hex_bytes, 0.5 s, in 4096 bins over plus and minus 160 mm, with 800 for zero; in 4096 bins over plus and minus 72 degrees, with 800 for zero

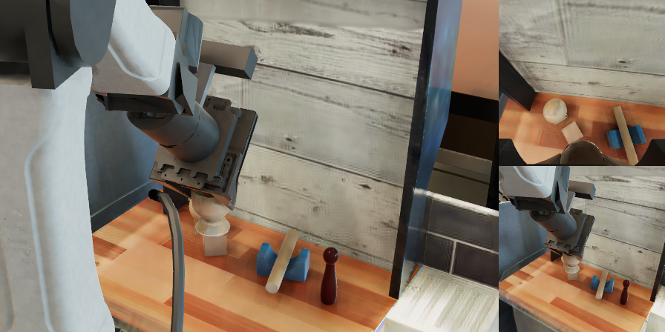R -45 427 718, 30 69 66, 90 1 -43, 46. Camera 531, 0 47 88, 100 0 0

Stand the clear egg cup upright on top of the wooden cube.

7CA77E9217F47B37EA747
